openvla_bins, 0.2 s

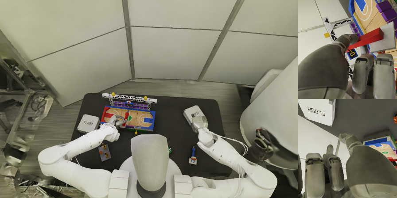R 310 153 1221, 6 6 100, -16 99 -5, 25, tips -49 -73 197, -45 -105 196, -28 -73 99, -8 -77 94, 10 -84 84. L -169 150 1262, 72 4 69, -67 -20 72, 12, tips -46 82 191, -45 102 189, -28 77 99, -7 79 94, 11 85 83. Camera 1320, 2 -54 -84

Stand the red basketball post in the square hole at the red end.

128 128 128 129 129 127 73 128 128 128 128 128 128 128 128 128 128 128 128 128 128 128 116 123 132 99 135 78 0 128 128 128 128 128 128 128 128 128 128 128 128 128 128 128
